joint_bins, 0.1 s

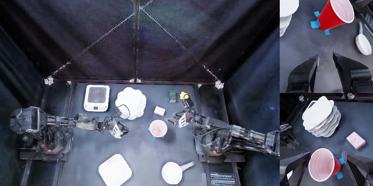R joints -25 -42 61 1 16 40, 123 -194 187, 34 74 -59, 53 -66 -53, 61. L joints 13 -2 46 41 -12 -80, 61 35 117, 4 -81 -59, -69 -45 57, 23. Camera -236 5 1243, 43 -3 -90, 1 -100 3

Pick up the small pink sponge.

127 132 124 129 133 139 255 136 122 132 142 123 106 94
